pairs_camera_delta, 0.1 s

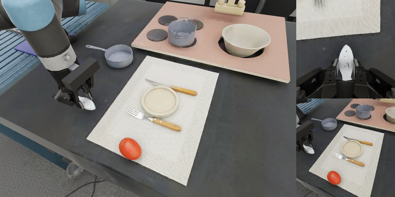R -205 4 522, 4 61 79, -51 69 -51, 29. Camera 466, -5 -61 -79

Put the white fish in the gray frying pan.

position x=+39 y=-58 z=+29 rotation rx=-0.7 ry=-8.8 rz=-11.4 grip=-29
